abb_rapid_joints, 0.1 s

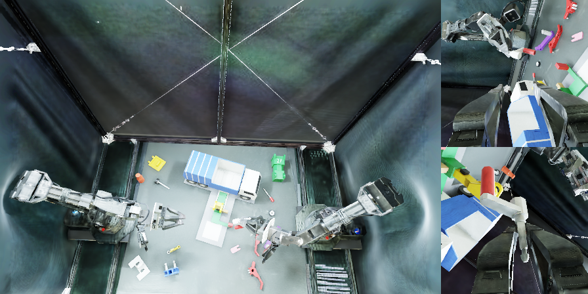R joints 27 -22 57 -100 45 -5, -17 -106 217, 31 89 -32, -49 45 75, 8. L joints -9 -39 64 -9 -14 82, -32 128 259, -12 -97 -21, -27 23 -94, 36. Camera -218 11 1257, 44 -2 -90, 3 -100 3
T_ROB_R: MoveAbsJ [27.2,-21.6,57.1,-99.6,45.0,-4.9], vmax, fine, tool0;
T_ROB_R: g_MoveTo 8.4;
T_ROB_L: MoveAbsJ [-8.9,-38.7,64.4,-9.2,-14.0,81.9], vmax, fine, tool0;
T_ROB_L: g_MoveTo 35.6;

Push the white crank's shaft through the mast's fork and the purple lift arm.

T_ROB_R: MoveAbsJ [32.1,-14.9,52.5,-102.2,55.6,8.8], vmax, fine, tool0;
T_ROB_R: g_MoveTo 0.0;
T_ROB_L: MoveAbsJ [-9.3,-34.0,64.6,-5.3,-21.5,88.0], vmax, fine, tool0;
T_ROB_L: g_MoveTo 36.3;
